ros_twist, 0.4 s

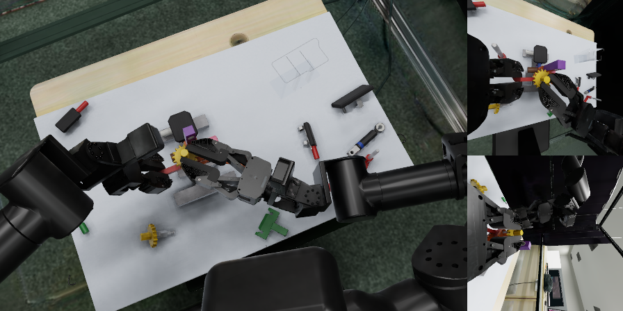R 393 16 177, 70 71 1, 71 -70 -5, 16. L 399 80 119, 0 -48 -88, -100 -1 1, 12. Camera 131 40 1046, 25 -12 -96, -39 -92 1

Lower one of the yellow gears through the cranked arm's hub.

right_twist: {linear: {x: -0.001, y: 0.001, z: -0.014}, angular: {x: 0.00, y: 0.00, z: 0.00}}
right_gripper: {position: 0.000}
left_twist: {linear: {x: 0.000, y: -0.001, z: 0.000}, angular: {x: 0.00, y: 0.00, z: 0.00}}
left_gripper: {position: 0.000}
